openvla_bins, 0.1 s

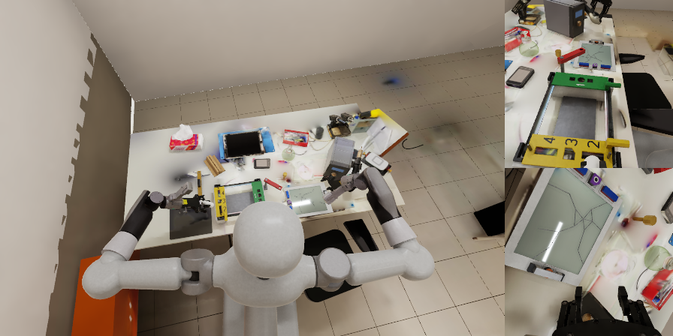R 380 83 1263, -37 14 92, -58 -81 -11, 46. L -224 177 1219, 80 12 59, 25 82 -51, 16. Camera 1331, -1 -46 -89

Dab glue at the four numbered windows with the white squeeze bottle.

112 128 126 117 117 146 160 133 122 120 135 144 113 34
